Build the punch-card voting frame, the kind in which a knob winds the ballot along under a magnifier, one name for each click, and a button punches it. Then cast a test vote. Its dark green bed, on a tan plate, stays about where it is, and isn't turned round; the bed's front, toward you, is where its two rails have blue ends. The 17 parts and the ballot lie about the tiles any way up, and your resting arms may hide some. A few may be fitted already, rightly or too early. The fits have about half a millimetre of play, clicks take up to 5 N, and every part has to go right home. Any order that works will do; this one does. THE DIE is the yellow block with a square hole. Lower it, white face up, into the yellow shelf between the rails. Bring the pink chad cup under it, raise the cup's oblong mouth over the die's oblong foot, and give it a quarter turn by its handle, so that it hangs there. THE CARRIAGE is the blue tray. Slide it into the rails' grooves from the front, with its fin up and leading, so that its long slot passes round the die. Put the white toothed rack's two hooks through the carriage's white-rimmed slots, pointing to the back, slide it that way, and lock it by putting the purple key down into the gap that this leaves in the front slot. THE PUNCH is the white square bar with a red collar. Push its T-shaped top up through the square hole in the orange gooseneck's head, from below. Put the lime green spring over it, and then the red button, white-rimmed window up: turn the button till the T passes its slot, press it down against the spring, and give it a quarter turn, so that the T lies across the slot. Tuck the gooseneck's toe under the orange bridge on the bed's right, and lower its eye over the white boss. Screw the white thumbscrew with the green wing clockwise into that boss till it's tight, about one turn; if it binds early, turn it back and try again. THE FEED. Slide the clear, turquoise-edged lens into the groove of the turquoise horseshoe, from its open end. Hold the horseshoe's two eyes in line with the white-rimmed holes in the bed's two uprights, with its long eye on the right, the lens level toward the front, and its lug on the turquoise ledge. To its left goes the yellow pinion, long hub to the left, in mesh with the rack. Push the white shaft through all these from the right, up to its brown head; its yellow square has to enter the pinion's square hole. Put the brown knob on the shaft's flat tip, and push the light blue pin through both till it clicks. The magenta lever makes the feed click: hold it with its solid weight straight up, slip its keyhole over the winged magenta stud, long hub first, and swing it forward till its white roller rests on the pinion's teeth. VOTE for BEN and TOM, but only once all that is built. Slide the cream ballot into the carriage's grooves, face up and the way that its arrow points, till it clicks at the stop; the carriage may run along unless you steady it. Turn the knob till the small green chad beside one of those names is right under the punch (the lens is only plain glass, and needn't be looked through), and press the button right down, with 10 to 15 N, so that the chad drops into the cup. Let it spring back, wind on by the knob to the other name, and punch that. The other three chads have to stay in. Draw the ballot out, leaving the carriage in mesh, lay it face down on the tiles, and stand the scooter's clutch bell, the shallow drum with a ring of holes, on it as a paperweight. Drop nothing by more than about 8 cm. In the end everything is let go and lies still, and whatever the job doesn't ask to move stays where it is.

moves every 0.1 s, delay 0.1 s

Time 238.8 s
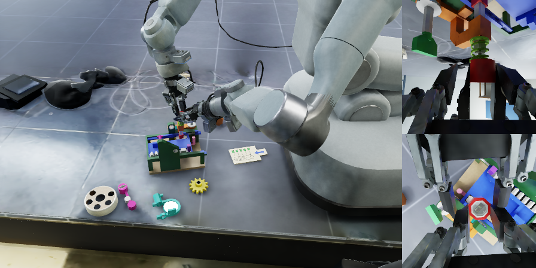C541 R479677482520597484442499419027e506559557 L479677479431555548444502417048e544594368

R498502503 L522519484496500496492
R498502503 L525520485497500496500
R498502503 L526520484497501496500
R498502503 L524521485496501496500
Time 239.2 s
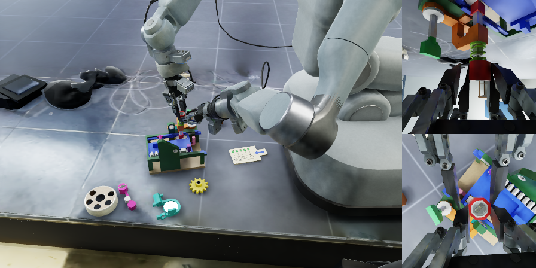C541 R479677482520597484442499418027e506559557 L483676476431554548444502417041e546593365

R498502503 L521520486496501496500
R498502503 L516520485496500496500
R498502503 L515520484496500496500
R498502503 L516520484496500497500
